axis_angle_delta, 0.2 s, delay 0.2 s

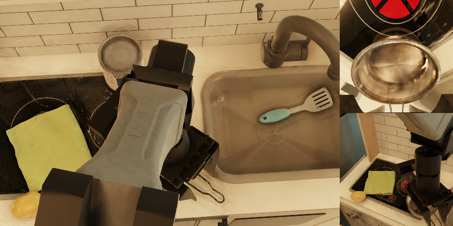R 304 -155 37, -14 -14 -98, 74 -67 -1, 41. Camera 180 -101 811, 29 -2 -96, -7 -100 0

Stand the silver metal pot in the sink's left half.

position: -0.1 0.3 -0.2; rotation: 0.04 -0.07 1.00 0.7; gripper: 4.0
